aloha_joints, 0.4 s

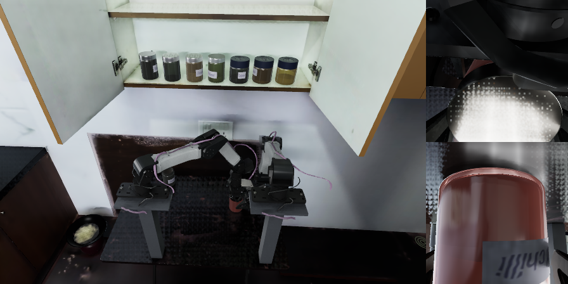R joints -2 194 101 -9 -54 75, 287 -133 61, -11 81 -57, -99 -12 1, 89. L joints -53 184 127 -31 1 25, 288 -124 111, 2 -4 -100, -98 -20 -1, 77. Camera -650 -41 1141, 81 4 -58, 5 -100 0
[-0.923, 3.208, 2.220, -0.540, 0.015, 0.442, 0.85, -0.029, 3.385, 1.755, -0.163, -0.949, 1.308, 0.99]

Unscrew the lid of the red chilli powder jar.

[-0.930, 3.210, 2.220, -0.559, 0.003, 0.446, 0.40, -0.063, 3.396, 1.767, -0.189, -0.937, 1.281, 0.40]
